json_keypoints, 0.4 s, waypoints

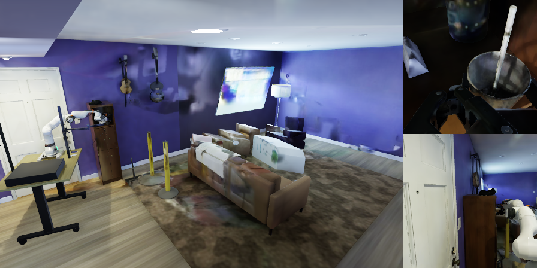R 786 405 87, 14 89 -44, 99 -16 -2, 66. Camera 1018 -3515 1035, 35 89 -31, 93 -36 0
{"arm": {"points": [769.8, 298.5, 140.5, 743.5, 411.7, 88.1, 828.7, 398.0, 86.8]}}

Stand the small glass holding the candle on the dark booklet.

{"arm": {"points": [713.6, 164.8, 137.3, 649.7, 259.3, 84.4, 722.4, 278.6, 84.6]}}
